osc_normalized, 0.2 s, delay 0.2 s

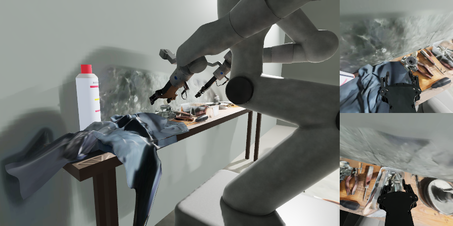R 312 -151 104, 67 17 -72, 29 -96 4, 40. L 262 212 107, 78 -24 -58, -29 -96 0, 70. Camera -275 787 200, 64 -75 -18, -76 -65 0

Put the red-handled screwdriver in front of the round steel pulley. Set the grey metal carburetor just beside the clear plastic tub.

[0.010, 0.079, -0.008, -0.014, 0.005, -0.018, -0.12, 0.017, -0.033, -0.005, -0.003, 0.001, -0.084, -1.00]
